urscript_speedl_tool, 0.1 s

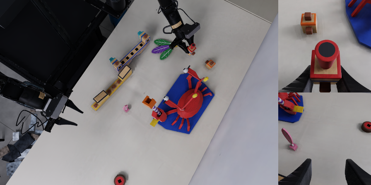R -233 744 66, 70 63 -34, -41 -2 -91, 42. L 245 906 416, 54 63 -56, -74 2 -68, 31. Camera 964, 0 98 21, 100 0 0

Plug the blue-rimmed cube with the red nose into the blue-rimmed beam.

speedl(in_tool([0.000, 0.000, 0.000, 0.00, 0.00, 0.00]), a=5) # right
rq_move(145) # right
speedl(in_tool([0.032, 0.104, -0.078, -0.09, -0.04, 0.66]), a=5) # left
rq_move(255) # left
